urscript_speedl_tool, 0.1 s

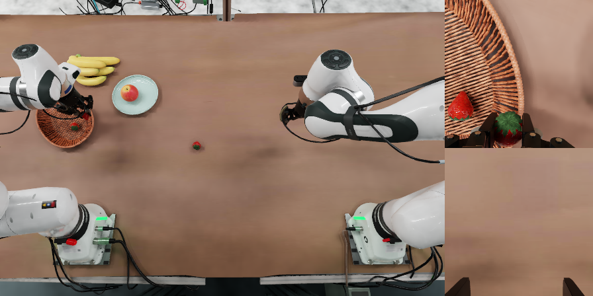R 265 872 416, 0 100 0, 100 0 1, 89. L -560 945 497, -1 100 -2, 94 2 34, 28. Camera 1024, -1 94 35, 100 1 0

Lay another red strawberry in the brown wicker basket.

speedl(in_tool([0.000, 0.000, 0.000, 0.00, 0.00, 0.00]), a=5) # right
rq_move(0) # right
speedl(in_tool([0.054, -0.133, 0.002, 0.00, 0.00, -0.10]), a=5) # left
rq_move(253) # left
